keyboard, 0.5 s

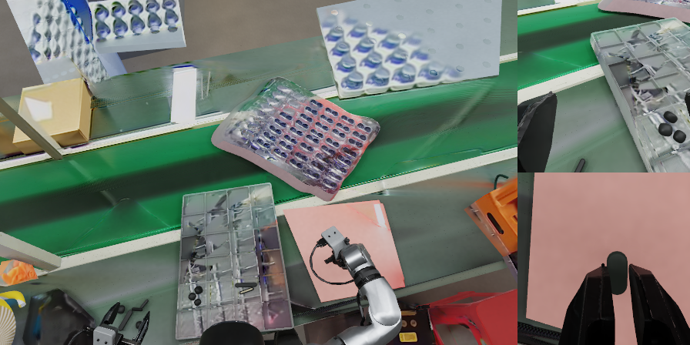R 219 1062 235, -11 98 19, 85 -1 52, 12. L -337 939 75, 25 27 93, 97 -4 -25, 80. Camera 1138, -1 90 45, 100 1 0

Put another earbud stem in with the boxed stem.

R> a34 f9 q7 j1 x12
